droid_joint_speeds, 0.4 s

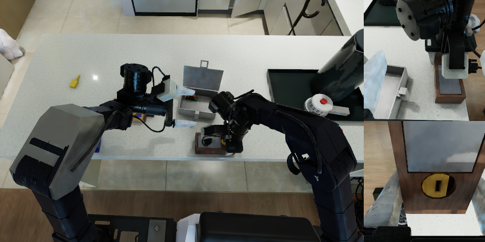R joints 38 134 -102 56 -2 -53, 310 -67 27, -2 1 -100, 100 4 -1, 62. L joints -18 112 -62 -21 -66 33, 352 60 192, 3 -98 -21, -100 -3 -1, 91. Camera 72 74 691, 43 2 -90, 4 -100 0

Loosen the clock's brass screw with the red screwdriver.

[0.00, 0.01, -0.02, 0.02, -0.01, 0.00, 0.17, 0.00, 0.00, 0.00, 0.00, 0.00, 0.00, 0.07]
